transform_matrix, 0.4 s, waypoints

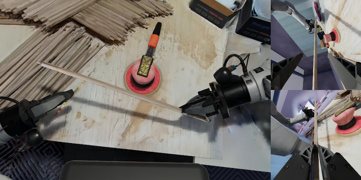R 213 -128 114, -30 90 -30, 68 -2 -73, 11. L 234 170 164, 47 -88 4, 29 12 -95, 82. Camera 110 -3 815, 21 1 -98, 3 -100 0
right matrix: 0.669 0.679 -0.303 0.213 0.430 -0.020 0.903 -0.128 0.607 -0.734 -0.305 0.114; gripper: 0.011
left matrix: -0.833 0.290 0.471 0.234 -0.458 0.117 -0.881 0.170 -0.310 -0.950 0.036 0.164; gripper: 0.082

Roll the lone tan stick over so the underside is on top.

right matrix: 0.799 0.550 -0.244 0.193 0.293 -0.001 0.956 -0.115 0.525 -0.835 -0.162 0.134; gripper: 0.000
left matrix: -0.804 0.542 0.244 0.286 -0.290 0.002 -0.957 0.168 -0.520 -0.840 0.155 0.195
